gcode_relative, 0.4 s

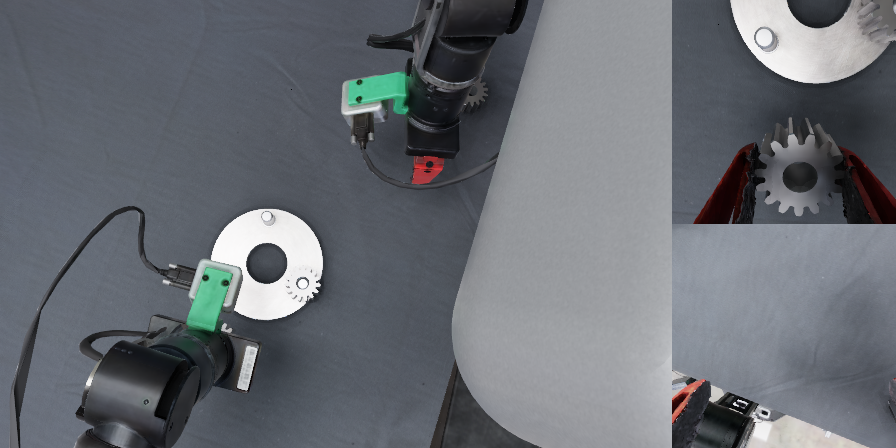R 201 -159 116, 3 22 -98, 25 -95 -21, 90. L 350 110 84, 1 -20 -98, -100 -6 0, 42. Camera 223 87 779, 6 -20 -98, -96 -29 0

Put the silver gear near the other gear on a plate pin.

T1 G91 G1 X0.0 Y0.0 Z0.0 A0.0 B0.0 C0.0 S89.9
T2 G91 G1 X-0.7 Y0.2 Z-0.6 A0.1 B0.0 C0.1 S25.1
